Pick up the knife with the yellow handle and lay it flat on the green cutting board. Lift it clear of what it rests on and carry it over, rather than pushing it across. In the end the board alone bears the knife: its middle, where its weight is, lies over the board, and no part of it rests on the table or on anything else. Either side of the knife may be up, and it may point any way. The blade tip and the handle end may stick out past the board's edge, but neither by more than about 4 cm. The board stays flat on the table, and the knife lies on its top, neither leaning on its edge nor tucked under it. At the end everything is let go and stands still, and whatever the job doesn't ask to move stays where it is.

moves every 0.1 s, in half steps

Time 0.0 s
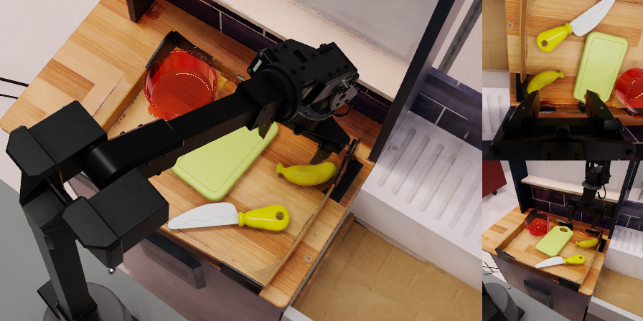C569 R513686322486599500412488546056

R497502494498514498500
R492504489497530496500
R483510478497534496500
R478512469497534494500
R477514467497534494500
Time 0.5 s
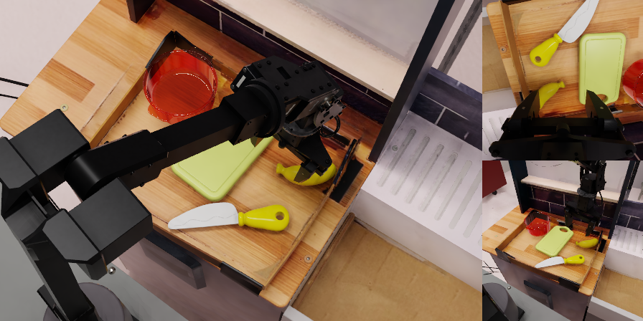C569 R510688319489599500425492566056

R479514466497534494500
R479514466497534496500
R479516466497534496500
R481520466497536494500
R482520470499534494500
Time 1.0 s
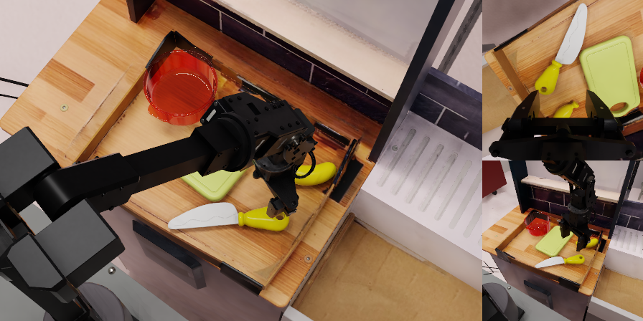C569 R505693311494600500450497586056

R487512481500520498500
R492512485500516498500
R494516487499520496500
R492516485500520498500
R494512487500514498500
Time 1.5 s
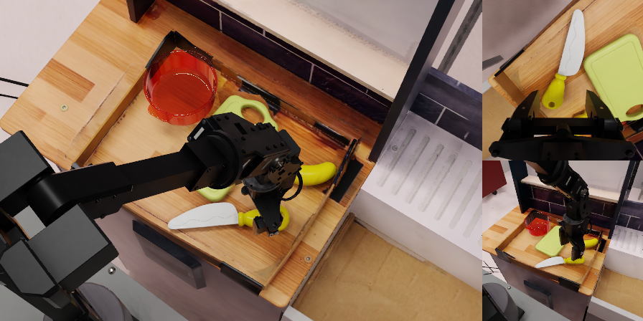C569 R503697308497600500466499594056

R497512490500518498500
R497512494500522498500
R495516493500522498500
R497512492500514498500
R497508494500520498500
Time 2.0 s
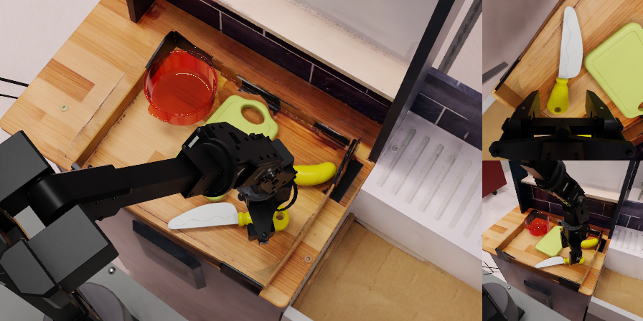C569 R503700307500600501484499599056

R498508498500532498500
R498506498500518498500
R498504498
R496502497
R497502496
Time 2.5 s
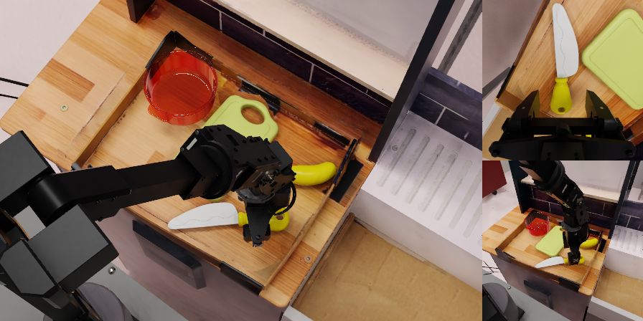C569 R503700306502600501496499600056

R498502498
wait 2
R499510496
R499520494
R499526492
R499526496
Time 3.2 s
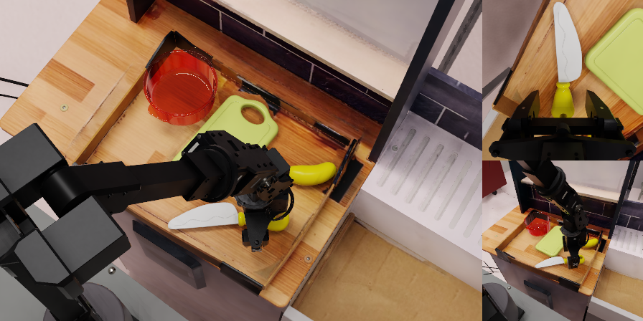C569 R503704306503600501496499600056

R497522496
R497518496
R500512498
R500506498
R498504498500500502460
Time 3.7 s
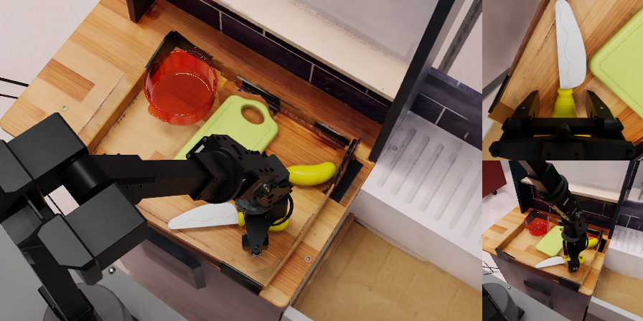C569 R503707305502600500496500600049

R500502500500500502460
R502500500500500500460
R502500500500500500475
R500500498500500500475
R500500500500500500475
R500490500
R500482498
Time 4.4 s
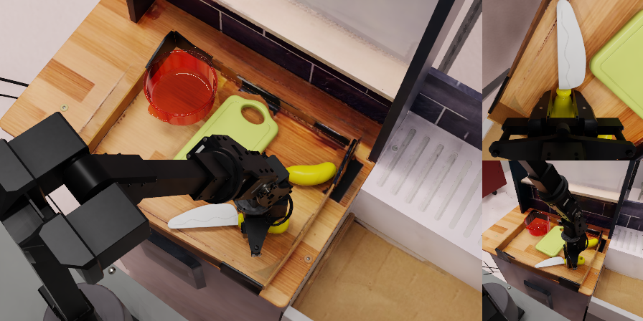C569 R502707305502600500496500600026

R500468502
R503458506
R502458516
R503460524
R502474518
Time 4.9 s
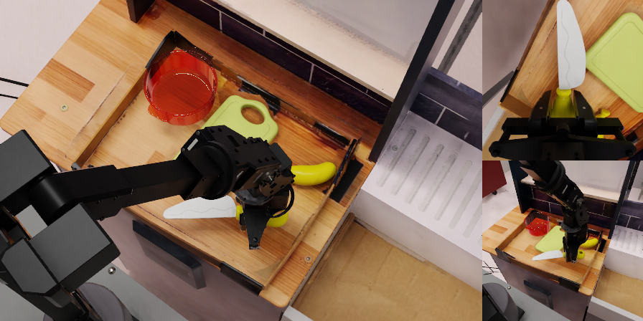C569 R502700306500600499498501600026

R501486510
R501492504
R501492504
R501494504
R499494504
R501494504
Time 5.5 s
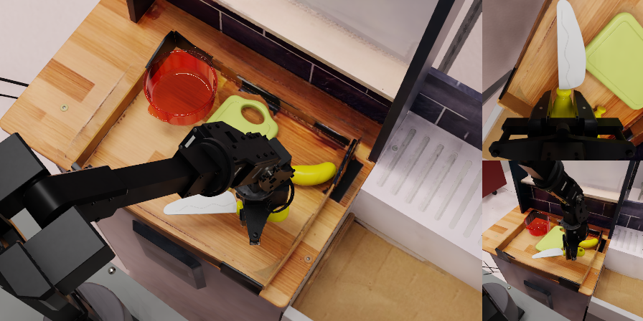C569 R502699307501600500497500600026

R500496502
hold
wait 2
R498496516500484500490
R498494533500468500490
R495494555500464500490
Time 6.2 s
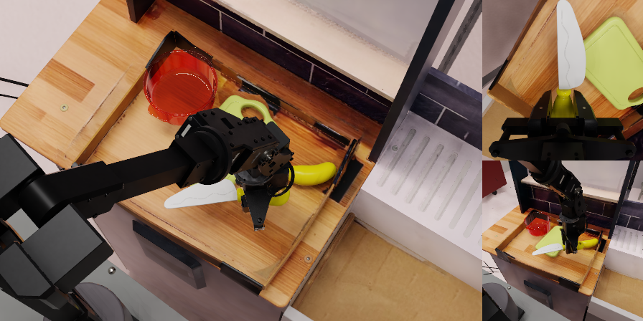C569 R502697310502600501488499599026

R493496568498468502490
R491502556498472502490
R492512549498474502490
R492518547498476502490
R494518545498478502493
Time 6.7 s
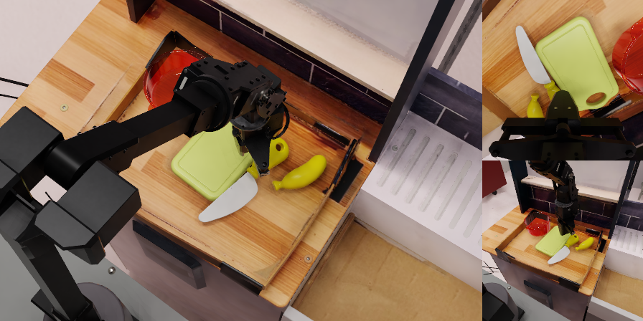C569 R501697326502600502464498593000

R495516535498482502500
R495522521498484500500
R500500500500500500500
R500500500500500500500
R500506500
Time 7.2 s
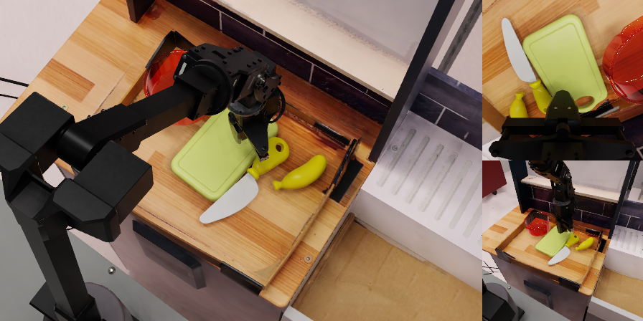C569 R500698329501600502457499590000

R500506500
R502504500
R509504493507486505530
R518502484514474512530
R523504477514480512530
R527506472511488509512
R519508475509490507505
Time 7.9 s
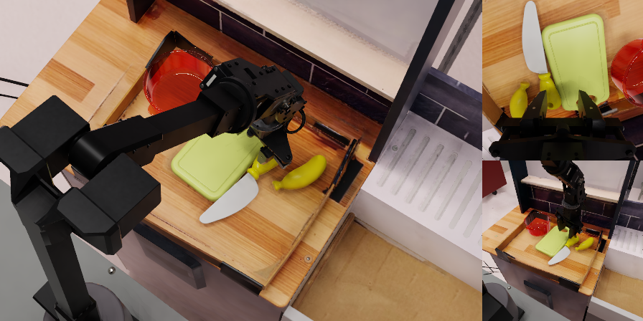C569 R504698326493599510440488579038

R516508480505494505500
R510508483503496504500
R508510487505492505500
R508514487507488509500
R508516487507488509500
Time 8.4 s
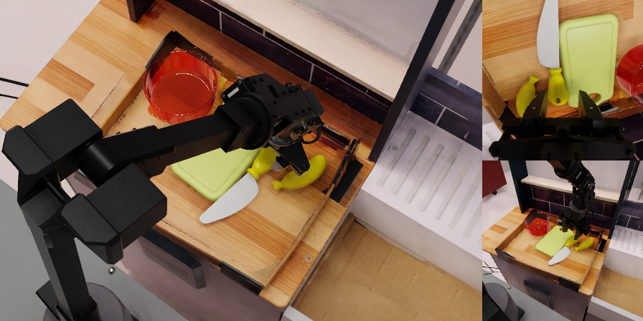C569 R507698324490598516432481571038

R508518485505490509500
R502514488503496508500
R501510492
R499508494
R499508494
R499506494
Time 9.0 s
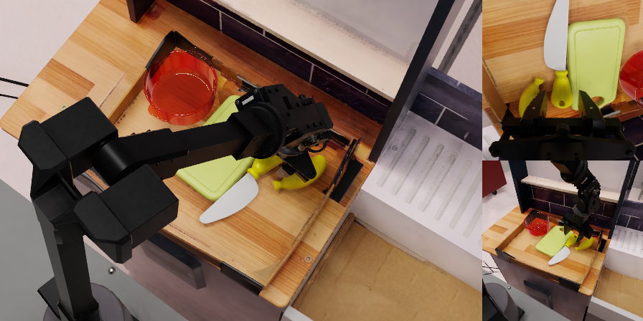C569 R508699323486597518430478568038

R499506494
R499506496
R497504496
hold
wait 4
R498506502
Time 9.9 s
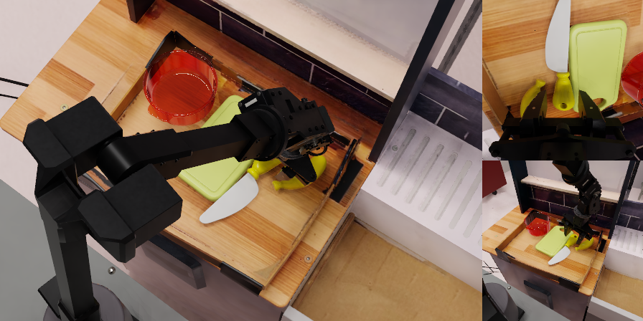C569 R508700323485597518431477568038

R498512502
R498514502
R499514504
R499516506
R501514504
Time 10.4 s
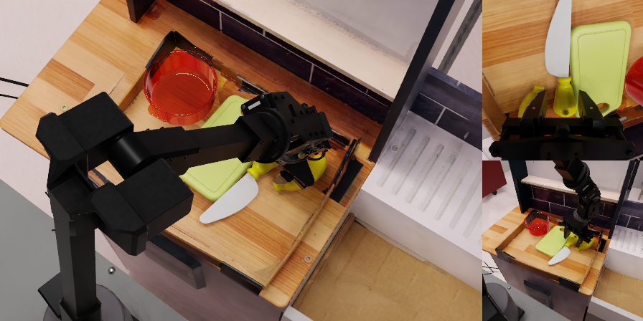C569 R507703323484597517432476569038

R499514504
R499514504
R501512504
R499510504
R501508506
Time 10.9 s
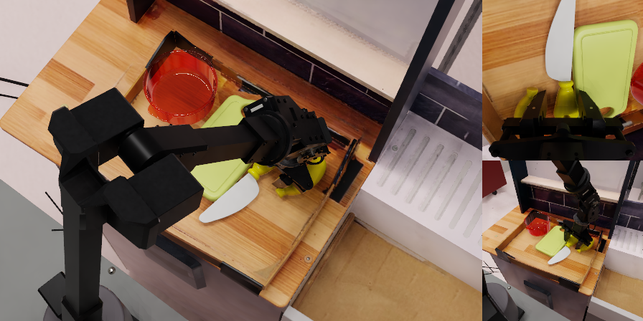C569 R507706323484597517432476570038

R501508504
R501508504
R501508504
R501508504
R500500500500500500500
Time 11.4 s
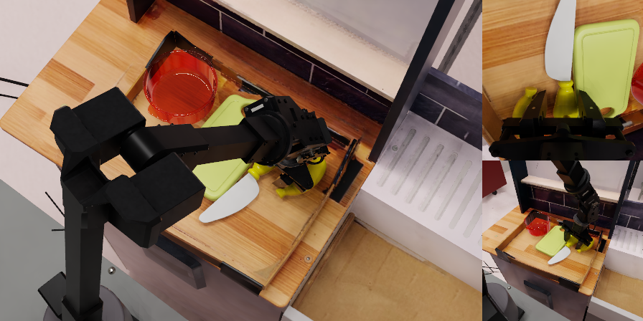C569 R507706323484597518432476569039

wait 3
R502502500500496498500
R504502497497494496500
R503504496493492491494
R503506496490492487494
R502506498488492485500
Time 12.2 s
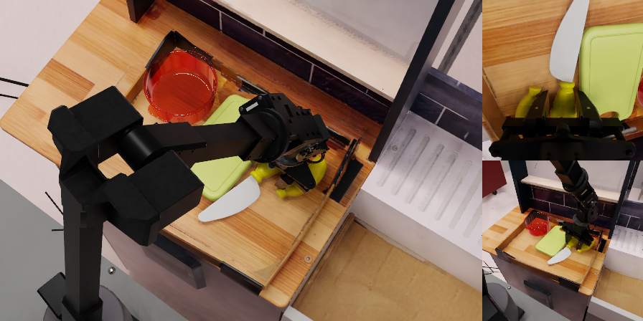C569 R508707322489599513428483567033

R498504502488494487500
R498504502495496491468
R499502504499498496468
R498500502500500498472
R498502502500500498472
R498502502500500498472
